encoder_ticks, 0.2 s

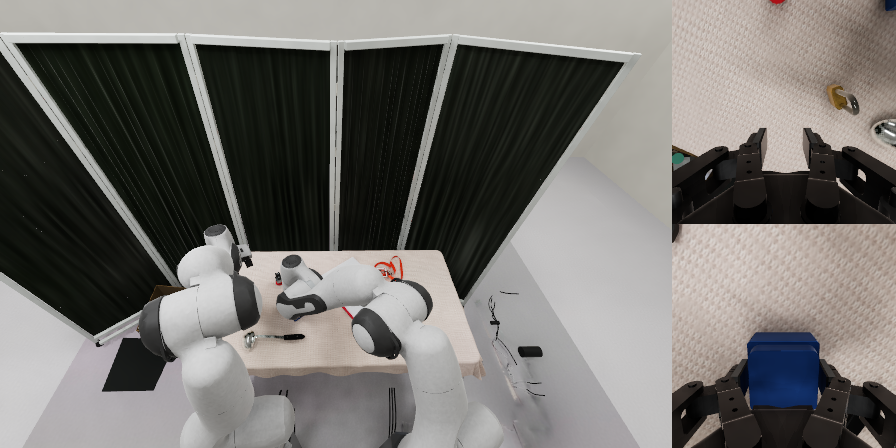R joints 31 40 15 -102 -12 140 54, 464 217 42, -2 2 -100, -74 -67 0, 58. L joints 14 12 9 -128 -3 139 35, 502 463 141, 0 0 -100, -82 -57 0, 34. Camera -106 30 1158, 70 3 -71, 7 -100 2
2397,2498,2220,891,1915,3637,2666,58,2206,2185,2150,596,2017,3634,2446,34

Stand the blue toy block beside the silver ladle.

2413,2514,2205,910,1894,3633,2678,18,2206,2185,2150,595,2017,3635,2445,34
